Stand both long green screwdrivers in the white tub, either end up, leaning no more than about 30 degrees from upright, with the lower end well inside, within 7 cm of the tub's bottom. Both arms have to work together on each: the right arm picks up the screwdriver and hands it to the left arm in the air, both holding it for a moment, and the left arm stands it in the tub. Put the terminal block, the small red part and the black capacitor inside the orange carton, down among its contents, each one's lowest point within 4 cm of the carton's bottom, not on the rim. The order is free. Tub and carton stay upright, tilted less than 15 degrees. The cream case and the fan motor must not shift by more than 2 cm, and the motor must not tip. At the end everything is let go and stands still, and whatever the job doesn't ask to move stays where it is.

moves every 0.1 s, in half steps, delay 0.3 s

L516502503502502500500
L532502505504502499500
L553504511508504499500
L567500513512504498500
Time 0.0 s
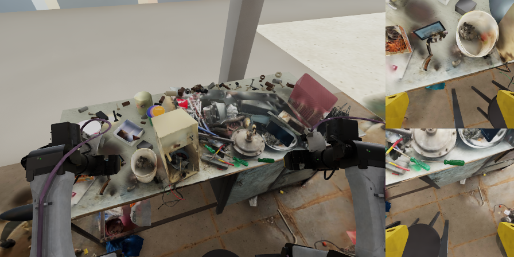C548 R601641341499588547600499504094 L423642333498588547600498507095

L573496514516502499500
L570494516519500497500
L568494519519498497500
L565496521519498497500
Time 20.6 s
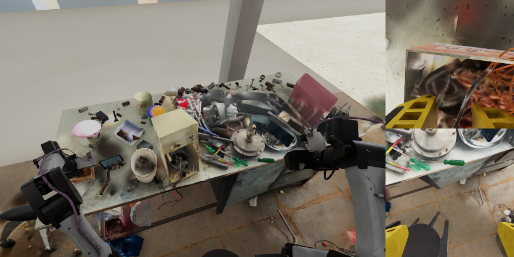C548 R601641341499588547600499504094 L364706366495591540543538418028

L485490506505498507500
L487490506505500505500
L489490504
L494492501
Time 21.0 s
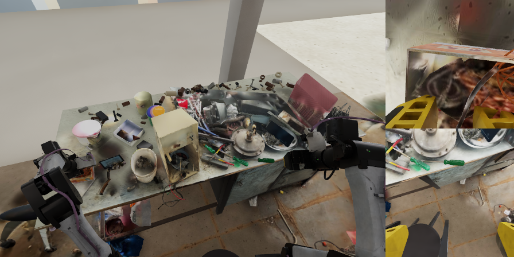C548 R601641341499588547600499504094 L363706367494591541542540419028

L498494502
L502494502
L502494502
L502494500
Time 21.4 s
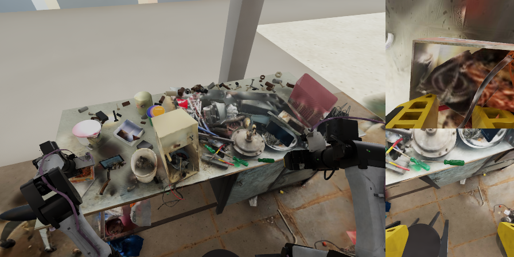C548 R601641341499588547600499504094 L361706367492590542542541419028

L502494500
L502494500
L502494500
L502496500
L502496500
L502496500
L502496500
L502496500
L502496500
L502496500
L502496500
L502496500
L502496500
L502496500500500500514
L502496500500500500508
L500496500
L500496500
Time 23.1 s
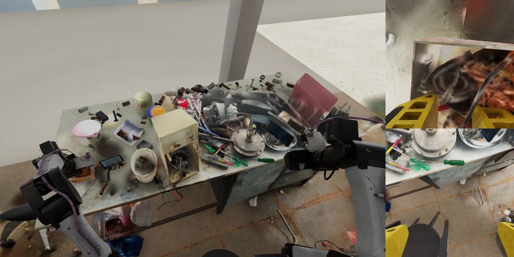C548 R601641341499588547600499504094 L361706367492590543542542419030

L500496502
hold
hold
R494508511498504502500 L500472502
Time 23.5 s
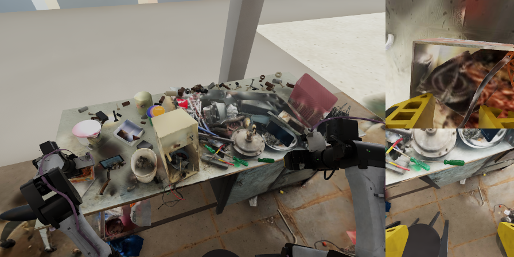C548 R601641341499588547600499504094 L362706367493590542542541419036

R486518520495508505500 L500446502
R483528532491512507500 L513420504502494498500
R477534541488514508500 L525404506507490497500
R479536543488516508500 L538406502505486493500
R479532541490518509500 L560426504506480487500
R477528539493518507500 L576446507505474481500
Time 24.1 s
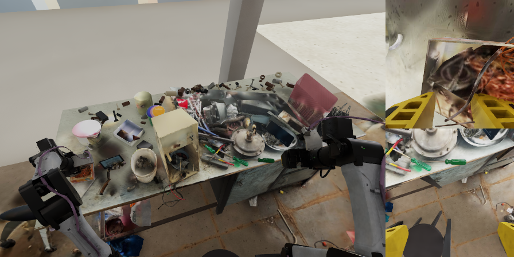C548 R599643343498590544600501502094 L362699367493590543543541420036

R476524536493518507500 L586462504506470477500
R473526538493518507500 L590474497505468472500
R471526538493520507500 L588480495505464472500
R469522537495520507500 L582480495507464473500
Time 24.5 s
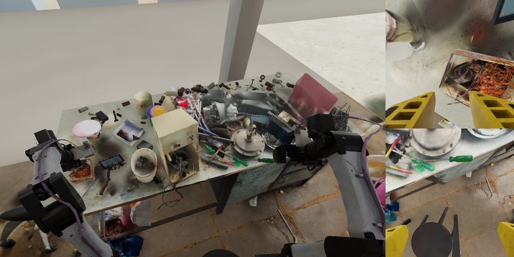C548 R595649349497592538600506495094 L370685367492588547550544425036

R463520536494520509500 L580478493509462473500
R459522538494520509500 L581476491509462473500
R462520534495520507500 L566480493508464477500
R456524531492520509500 L566482491510464477500
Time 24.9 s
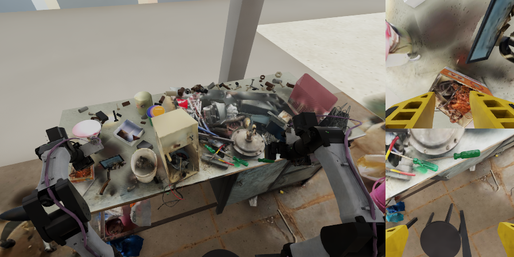C548 R590655353496595532599509487094 L385680366496587548564539434036

R452526533490522509500 L567486487510462477500
R459520528493520507500 L555492489509466481500
R453524527490520509500 L553486489511466482500
R447526524490522509500 L553486485511462482500
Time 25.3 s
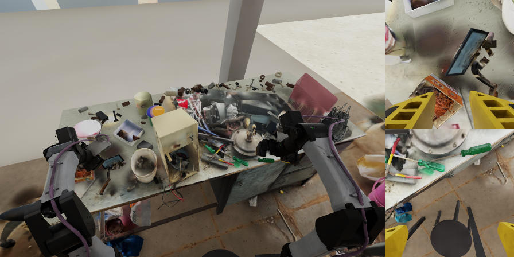C548 R584659357494596528597512479094 L398675362499586551577533446036

R456520521493518507500 L540494489509468483500
R448526522490518509500 L545492483509466483500
R444528521490520511500 L546492481509462481500
R452520520492516509500 L537498484507468485500
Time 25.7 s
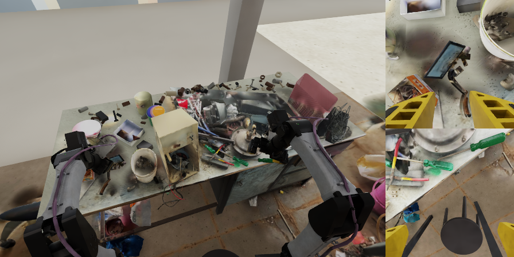C548 R575665361492597522594515469094 L411672357501584555588525459036

R446526517490518511500 L541494483509466485495
R442528519488520512500 L544496479511460484495
R451522516490516511500 L536504482507466485500
R443528515488516510460 L540500480509464483500
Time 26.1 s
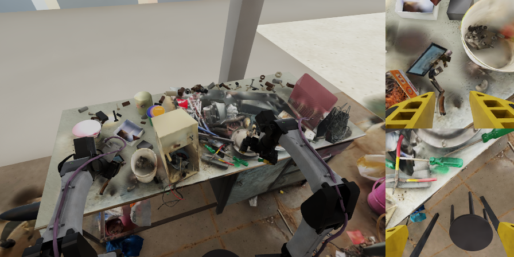C548 R569669364491598518591516461094 L419670352501581558594519472034

R441530514488518510460 L539500482511458482500
R449522514490514509466 L535508486509464485500
R443528513488514510486 L537508488509462483500
R441532514488516510492 L534510493511456482500
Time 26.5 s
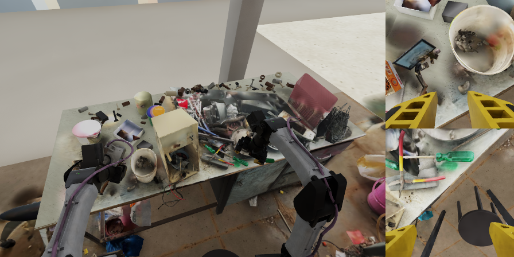C548 R562673366488598515587517454066 L427670347501580561598512483032

R430538517486518512500 L544522493512452478500
R424546516484518511500 L545524495514450476500
R425548514484520511500 L537528506516444474500
R427546514486520512500 L534532516519442473500
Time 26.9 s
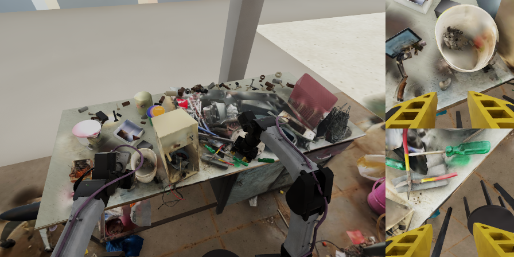C548 R554677369485598511583518447042 L437672341501578563600502495032

R427544512486520512500 L530544525521440473500
R427544514486518512500 L529550535521438471500
R429546512486518512500 L527556545523438471500
R434546509486516510500 L524560553523438471500
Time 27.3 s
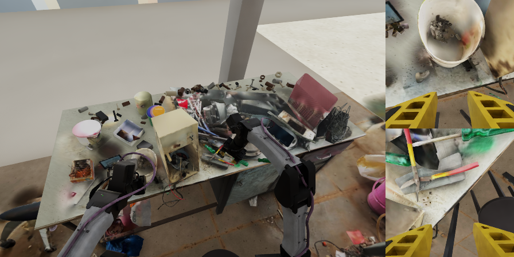C548 R544685371481598506577519439042 L447678338500577564599489513032

R449536504488512508500 L512542549522448477500
R453532504491512507500 L508532548524454480500
R457530503491510507500 L507524546525460484500
R457530505491510505500 L509530540521464485500
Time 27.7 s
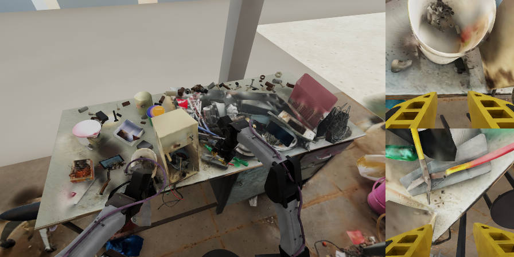C548 R533692374476597502571519432042 L454691340494575566590475537032

R465530500491506505500 L507526532516472490500
R472530497491504503500 L501518531515476494500
R479528494494502501500 L497514530514482498500
R481528495494502501500 L496518526510484500500
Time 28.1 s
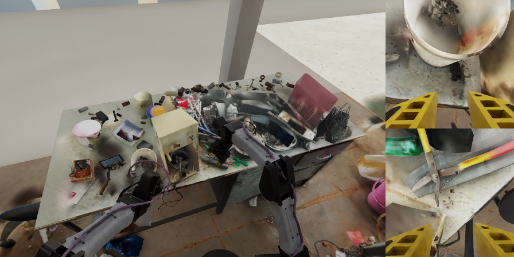C548 R528696376474597502567519428042 L457696344491572569581465547032

R481530495494502501500 L494522521508488501500
R481532491492500501500 L495522519508488503500
R483536491492500499500 L495522519508488503500
R484538489492500499500 L495522517506490503500
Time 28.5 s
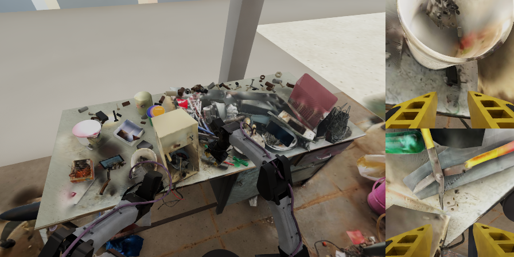C548 R526697376473596502566520427042 L457698346490570571578461549032

R486532487492500499500 L493518515506490503500
R490528486492500499500 L494512511505492505500
R494526485492500497500 L492510509505492505500
R494526485490498496500 L491510507503492507500
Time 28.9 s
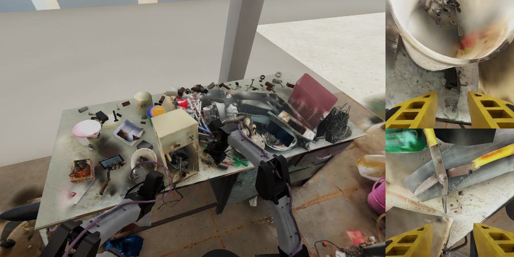C548 R525699377472596502565521427042 L458700348490569571577460550032

R494524485490498496500 L491512507503492507500
R494522485490498496500 L491512507503492507500
R496516487494498499500 L491508505503494505500
R497504493 L493502503504496503500
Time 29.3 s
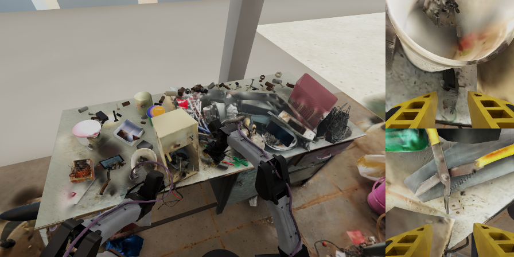C548 R524700377472596502565521427042 L458700349490569572576459550032

R499496496 L497498504
hold
hold
hold
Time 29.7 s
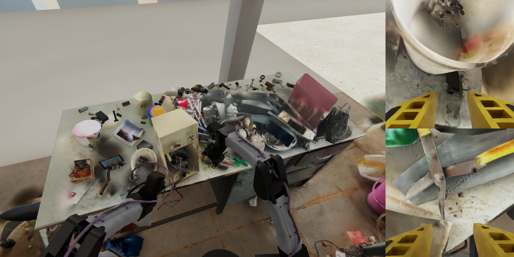C548 R523703376472596500566519427042 L457701349486568572576460552032

hold
hold
R502496500
R500494502
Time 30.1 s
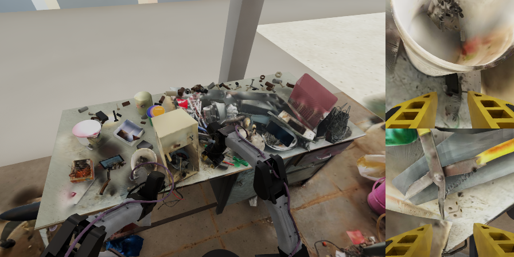C548 R523703376472596499566519427042 L457701350486567573576460552032

R500494502
R500492502
R500492502
R500494502
R500494502
R500494502
R500494502
R500494502
R500494500
R500494502
R500496502
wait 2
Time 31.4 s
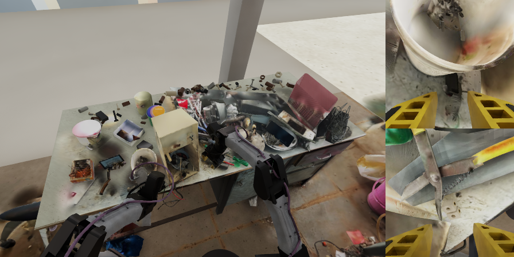C548 R524703375472596499566518427042 L457701350486567573576460551032

hold
R498504500502498500494 L500508502498502502500
R496510497504494503494 L501514506
R493520495505490507500 L504522513497506504500
R489524492508484512500 L507524521502510502500
R484526497508484512500 L508520528504512503500
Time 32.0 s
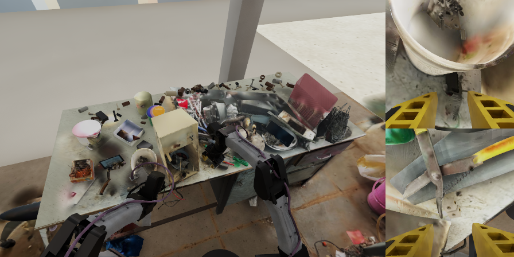C548 R524703375472596499566518427039 L457702349486568572576461552032

R481522503511486510500 L507514530506512501500
R480518509509490508500 L504508527506510501500
R485514506507492505500 L498500522508506501500
R487514504506494503500 L499498520508506501500
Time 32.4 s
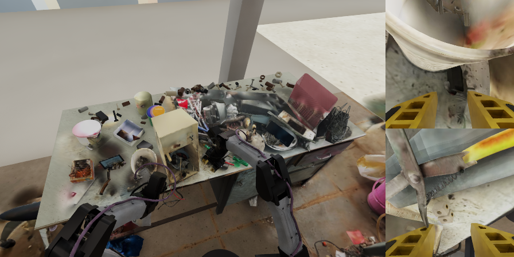C548 R523707373470595498568520430037 L459708350488570570579464549032

R489518502504494503500 L499500520506506501500
R490522500 L497506520506506503500
R490526500 L497508520504506503500
R490526498 L497504518506506501500
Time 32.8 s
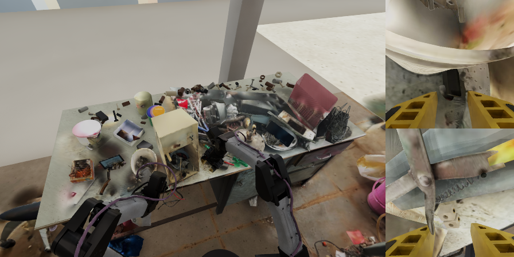C548 R522709374467594501569524432037 L460710352491570571581464546032

R492524497 L496500513
R495524495 L494500509
R497524495 L493500505
R499524494 L493500505
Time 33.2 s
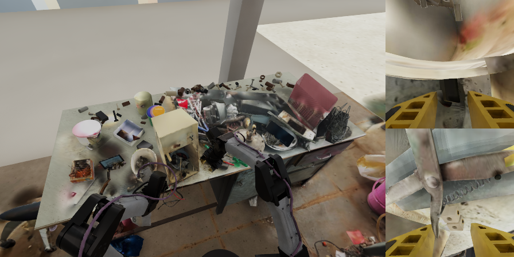C548 R521709375466594502569526433037 L460711354492569572582464544032

R499524494 L493500505
R499522494 L495500503
R501520496
R500516498
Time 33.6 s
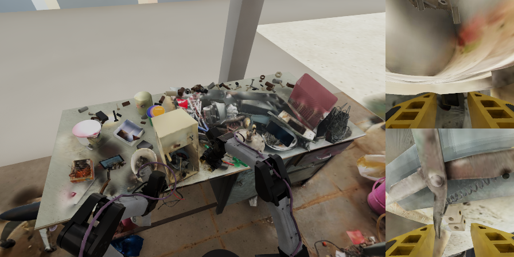C548 R520710375466594502569527433037 L460711355493568573583463542032

R502512498
R502506498
hold
hold
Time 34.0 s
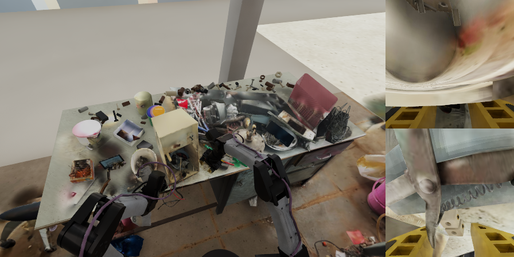C548 R520712374466594501570526434037 L460711355493568573583464542032

hold
R500500502500502500473 L500500500500498500476
R497500504500502500473 L500500500500498500476
R497500504500502500485 L500500500500498500488
R497500504500502500493 L500498500500498500495
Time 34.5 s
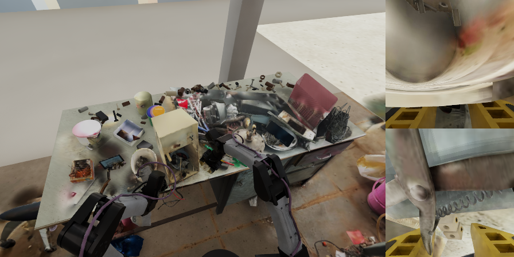C548 R520712374466594501570526434031 L460711355493568573583464542026

R497500504500502500493 L500498500500498500495
R497500504500502500493 L500500500500498500495
R497500504
hold
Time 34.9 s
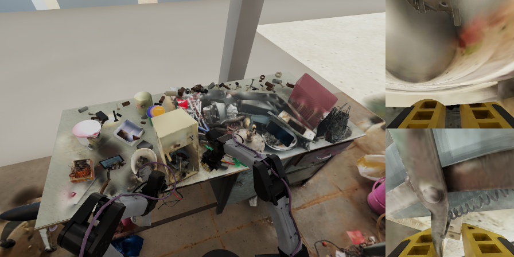C548 R520712374466594501570526434018 L460711355493568573583464542013

hold
hold
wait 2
R502498500 L497488493
R502496500 L496476487
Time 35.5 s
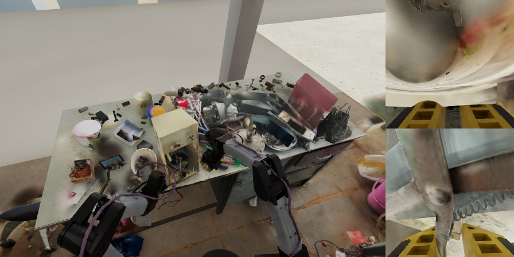C548 R520712374466594501570526433018 L459711355492568573583463543013

R502492500 L492460476497504504490
R502488500 L489442468499508506490
R502484500502498500490 L488432465498516510490
R502480500 L486434463495524515490
R502478500502498502490 L485442457490534523490
R502474502 L488446453486540526490
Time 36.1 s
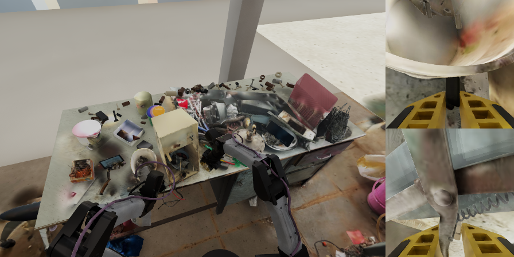C548 R519712375466594501570526433018 L458706352493569572583465543013

R501470504503498505490 L485438455485546528490
R501468504505498505490 L487430459485550528490
R502468500505496505490 L477428466487554528490
R504464499505496505490 L473434469485556530490
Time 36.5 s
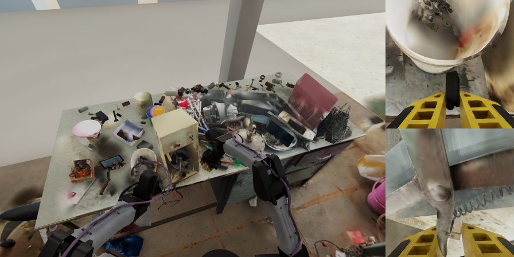C548 R520712374466594500570525433017 L455697346494571570591475533013

R511464496506496503490 L465444480485554528490
R515464492506494501490 L462448487485556528490
R520464489506494499490 L458452499488554524490
R524460488509492497490 L458452507490554521490
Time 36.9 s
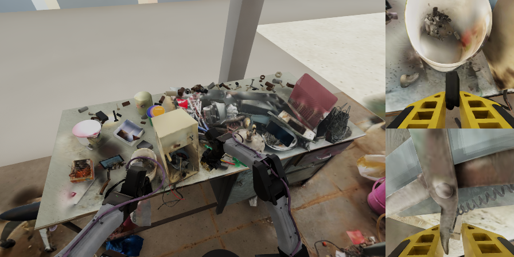C548 R520711374466594501570526434017 L449687342497575566598490516013

R528456489511490494490 L456458519491552519490
R530458489512486492490 L453464527491552519490
R532460493512482488490 L448466534493552517490
R532462493513478486490 L447464538495550517490
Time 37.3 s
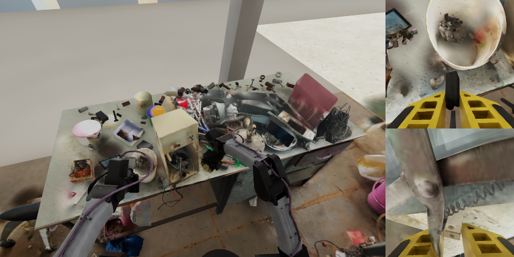C548 R521712372467595499573524436017 L436680342497581559600505498013

R527464496510482489490 L469468529500542510490
R523462498510480489490 L468470531502542511490
R520462501510478488490 L462472532500540510490
R515462505512480490490 L466474531503534507490
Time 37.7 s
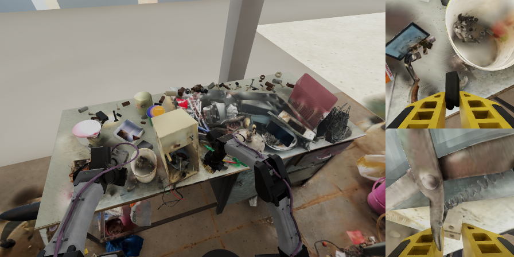C548 R524712371472596498578521441017 L426678347498584554598513484013

R516470503510478489490 L462474534503534509490
R518478499508476487490 L458476533503536509490
R516480499506480489490 L466474531505530507490
R516484499506480487490 L458480533505532509490
